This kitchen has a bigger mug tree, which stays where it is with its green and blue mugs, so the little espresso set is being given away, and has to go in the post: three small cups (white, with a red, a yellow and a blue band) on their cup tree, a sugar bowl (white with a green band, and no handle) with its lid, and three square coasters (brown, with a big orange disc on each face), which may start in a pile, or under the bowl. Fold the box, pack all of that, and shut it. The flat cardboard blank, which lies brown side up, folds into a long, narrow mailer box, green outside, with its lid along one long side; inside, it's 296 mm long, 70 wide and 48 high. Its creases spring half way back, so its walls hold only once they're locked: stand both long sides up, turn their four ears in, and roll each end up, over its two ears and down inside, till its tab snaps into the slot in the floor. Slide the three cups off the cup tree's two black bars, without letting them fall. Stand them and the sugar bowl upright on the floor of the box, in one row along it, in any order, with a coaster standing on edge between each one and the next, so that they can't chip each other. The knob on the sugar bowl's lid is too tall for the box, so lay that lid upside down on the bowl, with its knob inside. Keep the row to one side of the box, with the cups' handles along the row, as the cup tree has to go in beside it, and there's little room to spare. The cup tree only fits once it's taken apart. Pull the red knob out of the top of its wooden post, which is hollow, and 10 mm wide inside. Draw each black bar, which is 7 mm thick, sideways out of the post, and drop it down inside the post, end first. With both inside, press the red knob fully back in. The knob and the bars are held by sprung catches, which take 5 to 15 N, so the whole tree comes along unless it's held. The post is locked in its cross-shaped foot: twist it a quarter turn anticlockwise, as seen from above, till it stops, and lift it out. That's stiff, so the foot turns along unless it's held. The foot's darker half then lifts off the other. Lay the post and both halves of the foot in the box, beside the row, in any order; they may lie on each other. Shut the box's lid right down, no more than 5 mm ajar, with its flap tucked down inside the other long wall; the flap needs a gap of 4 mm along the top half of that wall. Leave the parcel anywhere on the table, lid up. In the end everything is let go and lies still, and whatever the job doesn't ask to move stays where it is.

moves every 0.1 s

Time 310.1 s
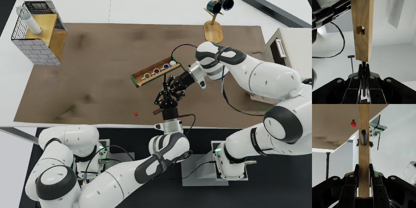C566 R508722362421541455549499413019e604628302 L508693365482471594402501481006e427661244

R502503500 L501506498
R502503500 L502508498
R502503500 L502509498
R502503500 L502510499
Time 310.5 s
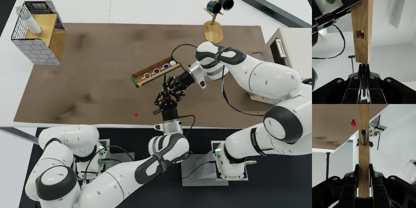C566 R508722362421541455549499413019e604628302 L508694364483471594402501482006e427661244

R502503500 L502511499
R502503500 L502509500
R503503500 L502508500
R503503500 L502506500
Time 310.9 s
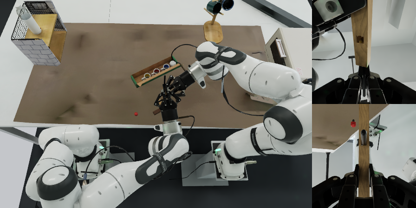C566 R508722362421541455549499413019e604628302 L508696364483471594402501482006e427662244

R503503500 L502505500
R503503500 L502503500
R503503500 L502501500
R503503500 L502501500
R503503500 L502501500
R503503500 L501501500
R503503500 L500501500
R503503500 L500501500
R503503500 L500501500
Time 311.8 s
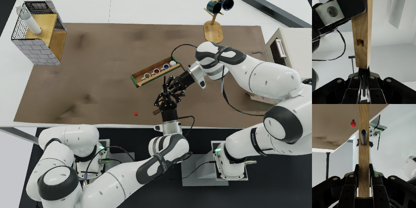C566 R508722362421541455549499413019e604628302 L508696364483471594402501482007e428662244

R503503500 L500501500502499500514
R503503500 L500501500502499500511
R503503500 L500501500502499500511
R503503500 L501499500
